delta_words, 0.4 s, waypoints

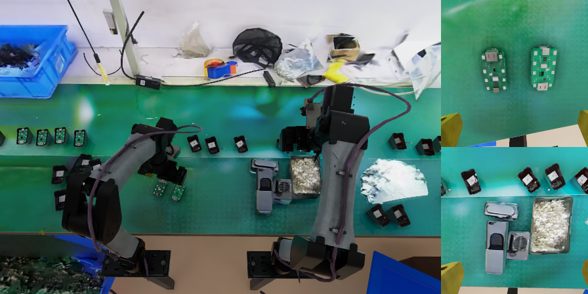R 241 606 407, -2 89 46, 100 2 1, 94. L -183 808 394, -1 100 -2, 96 0 -28, 94. Camera 918, 1 84 54, 100 -1 0

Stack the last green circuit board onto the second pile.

R right 0 L right 1 up 7 away 1 tipaway 1 open 1
